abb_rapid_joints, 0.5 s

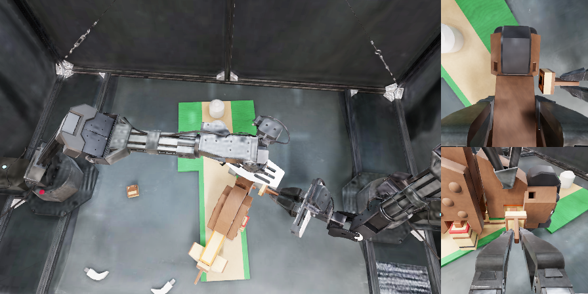R joints 40 2 70 -110 67 163, -12 -152 95, 41 87 -26, 90 -43 -1, 5. L joints -2 39 -42 10 89 -68, 12 -78 147, 15 -7 -99, -42 -91 0, 39. Camera -260 -17 867, 44 2 -90, 8 -100 1
T_ROB_R: MoveAbsJ [39.7,1.5,70.0,-110.4,67.4,162.8], vmax, fine, tool0;
T_ROB_R: g_MoveTo 5.3;
T_ROB_L: MoveAbsJ [-1.8,38.7,-41.9,9.7,89.2,-68.2], vmax, fine, tool0;
T_ROB_L: g_MoveTo 39.3;

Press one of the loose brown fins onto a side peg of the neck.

T_ROB_R: MoveAbsJ [38.8,2.1,69.3,-111.4,67.2,163.0], vmax, fine, tool0;
T_ROB_R: g_MoveTo 0.0;
T_ROB_L: MoveAbsJ [-1.8,38.7,-41.8,9.9,89.2,-68.3], vmax, fine, tool0;
T_ROB_L: g_MoveTo 0.1;
